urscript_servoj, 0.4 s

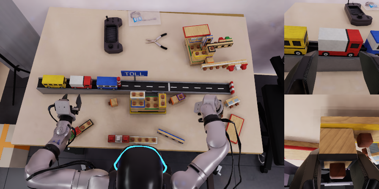R joints -84 -60 95 36 -6 26 75, 310 -347 47, -9 -49 -87, 99 -17 0, 31. L joints -25 103 -56 -13 -98 -31 11, 331 308 144, 97 2 -26, 2 -100 0, 51. Camera 49 -6 985, 34 2 -94, 6 -100 0
servoj([-1.4682, -1.0433, 1.6561, 0.6243, -0.1097, 0.4621, 1.3069]) # right
rq_move(159) # right
servoj([-0.4415, 1.8059, -0.9769, -0.2351, -1.7072, -0.5412, 0.1955]) # left
rq_move(95) # left

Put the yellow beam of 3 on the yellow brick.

servoj([-1.5132, -1.3042, 1.6837, 0.1636, -0.2138, 0.3944, 1.2254]) # right
rq_move(255) # right
